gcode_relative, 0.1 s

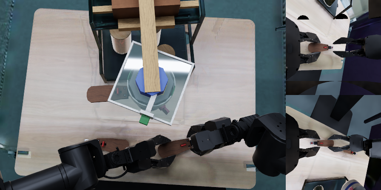R 254 -103 76, -14 38 -91, 94 34 0, 35. L 229 -28 30, 25 -69 -68, -94 -34 -1, 45. Camera 167 53 1206, 20 1 -98, 6 -100 0

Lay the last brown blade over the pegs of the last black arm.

T1 G91 G1 X0.0 Y0.0 Z0.0 A0.0 B0.0 C0.0 S36.0
T2 G91 G1 X-0.1 Y0.0 Z-1.8 A0.0 B0.0 C0.0 S30.6
